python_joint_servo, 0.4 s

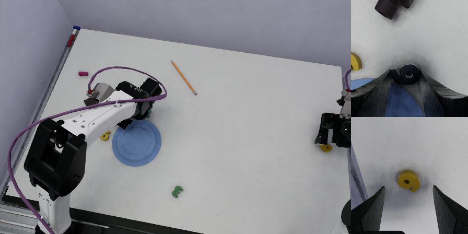R joints -22 132 106 -49 -7 -24, 445 -483 28, 29 -1 -96, -4 100 -3, 75. L joints -21 126 92 -63 -45 -99, 400 254 23, 17 69 -71, 97 -25 0, 39. Camera 145 1 779, 36 7 -93, 19 -98 0
right.servo_j([-0.386, 2.301, 1.858, -0.855, -0.115, -0.415])
right.gripper.move(0.075)
left.servo_j([-0.375, 2.203, 1.614, -1.106, -0.783, -1.733])
left.gripper.move(0.039)

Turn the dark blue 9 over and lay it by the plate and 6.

right.servo_j([-0.400, 2.313, 1.853, -0.883, -0.119, -0.403])
left.servo_j([-0.375, 2.203, 1.614, -1.104, -0.787, -1.733])
left.gripper.move(0.000)
